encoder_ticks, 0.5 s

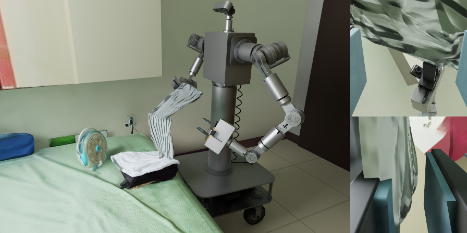R joints 116 -85 17 93 -5 -7 -24, 331 64 537, 35 94 -1, -54 19 -82, 12. L joints -70 -53 132 -75 -4 -78 -79, 309 327 441, 55 -74 38, -49 8 87, 45. Camera 855 1408 923, -33 -88 -34, -94 35 0
3364,1081,2246,3109,1990,1964,1773,12,1255,1442,3554,1200,2004,1161,1153,45

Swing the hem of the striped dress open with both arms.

3356,1037,2272,3120,2033,1934,1819,0,1248,1388,3533,1222,2025,1133,1242,44
